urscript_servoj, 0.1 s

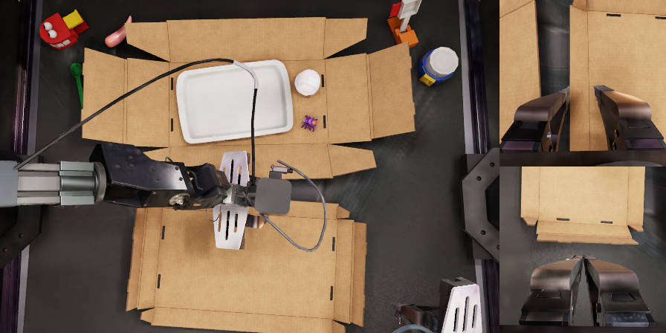R joints 48 -12 37 -29 61 61, -149 -208 143, 20 39 -90, 98 -4 20, 0. L joints 3 19 25 -29 16 30, -3 -19 38, -13 -52 -84, -99 8 10, 27. Camera -10 5 717, 12 0 -99, 0 -100 0
servoj([0.8354, -0.2059, 0.6528, -0.5033, 1.0683, 1.0668]) # right
rq_move(255) # right
servoj([0.0559, 0.3361, 0.4333, -0.5115, 0.2707, 0.5201]) # left
rq_move(155) # left

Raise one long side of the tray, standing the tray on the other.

servoj([0.0640, 0.3336, 0.4347, -0.5301, 0.2599, 0.5315]) # left
rq_move(153) # left
